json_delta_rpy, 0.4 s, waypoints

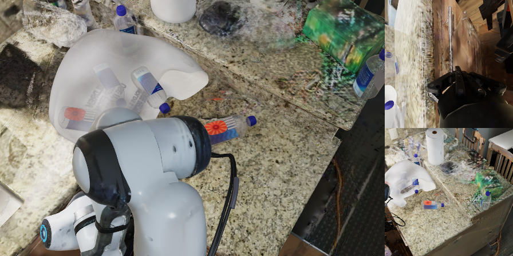R 255 225 -97, 57 -43 -70, -74 11 -66, 0. Camera -26 -60 1061, 47 25 -85, 47 -88 0

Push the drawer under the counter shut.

{"arm": {"position": {"x": 13.1, "y": -3.6, "z": 2.6}, "rotation": {"roll": -1.9, "pitch": -2.0, "yaw": 0.4}}}
